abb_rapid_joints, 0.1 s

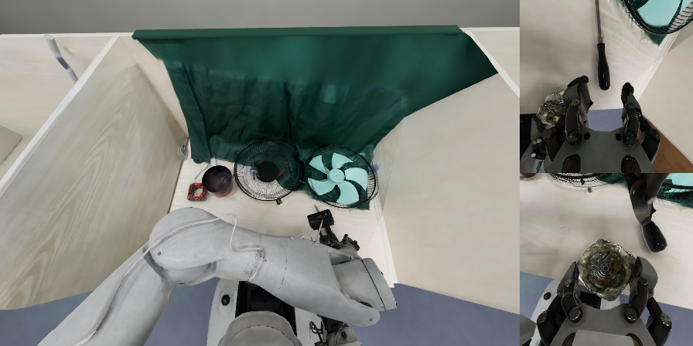R joints -144 -56 65 -122 -79 30 -11, 162 -164 42, 86 16 -49, 18 -98 0, 91. L joints 20 -108 12 -83 -105 47 62, 257 -230 96, 36 -29 -89, 26 -88 39, 54. Camera 232 10 676, 43 3 -90, 2 -100 -2
T_ROB_R: MoveAbsJ [-144.3,-56.4,64.6,-121.8,-78.8,30.0,-10.5], vmax, fine, tool0;
T_ROB_R: g_MoveTo 91.3;
T_ROB_L: MoveAbsJ [19.9,-107.6,12.2,-82.5,-105.4,47.4,61.7], vmax, fine, tool0;
T_ROB_L: g_MoveTo 54.2;

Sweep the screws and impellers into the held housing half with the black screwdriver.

T_ROB_R: MoveAbsJ [-141.6,-56.8,64.6,-121.7,-78.8,29.4,-8.2], vmax, fine, tool0;
T_ROB_R: g_MoveTo 50.6;
T_ROB_L: MoveAbsJ [19.8,-107.6,12.3,-82.6,-105.4,47.5,61.8], vmax, fine, tool0;
T_ROB_L: g_MoveTo 54.7;
